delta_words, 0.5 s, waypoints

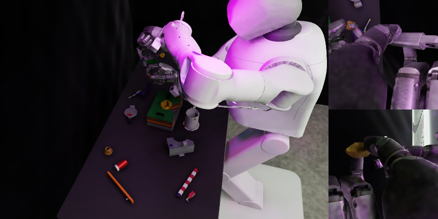R -69 740 917, -67 -25 -70, 72 2 -70, 12, tips -45 -84 197, -44 -102 196, -28 -77 98, -6 -78 91, 12 -85 82. L -101 640 915, -68 71 -16, -46 -25 85, 11, tips -43 87 192, -44 107 193, -26 79 99, -6 81 93, 13 87 83. Camera 994, 0 72 69, 100 0 0

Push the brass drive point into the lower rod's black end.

R left 2 up 2 away 8 tipnear 1 cw 1 tipright 1 close 12t500500500i500500500 L right 0 tipaway 0 close 11t500500500i500499500
